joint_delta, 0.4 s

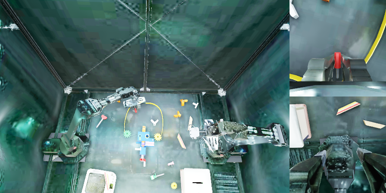R joints -3 -44 30 1 97 -2, -1 -319 275, 0 9 -100, 100 0 0, 50. L joints 39 36 -13 -14 73 -63, 256 64 33, -24 -7 -97, -26 96 0, 10. Camera -226 20 1231, 44 -2 -90, 1 -100 2

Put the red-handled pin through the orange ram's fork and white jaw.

R500500500500500500501 L500516509498484507490
